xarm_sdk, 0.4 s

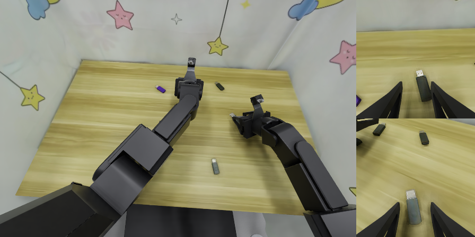R 504 -226 28, 71 29 -64, 37 -93 -1, 44. L 658 -40 38, 77 -8 -64, -12 -99 -2, 42. Base. Camera 217 23 547, 48 -3 -88, -3 -100 1
right.set_servo_cartesian([504.3, -226.4, 27.5, -178.8, -50.4, 20.6])
right.set_gripper_position(373)
left.set_servo_cartesian([658.4, -40.0, 37.8, -178.4, -50.4, -8.0])
left.set_gripper_position(354)
base.move(0.0, 0.0, 0.0)

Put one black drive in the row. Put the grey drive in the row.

right.set_servo_cartesian([503.5, -224.3, 26.8, -178.8, -50.4, 21.0])
right.set_gripper_position(377)
left.set_servo_cartesian([654.1, -47.1, 25.7, -179.9, -49.4, -7.0])
left.set_gripper_position(361)
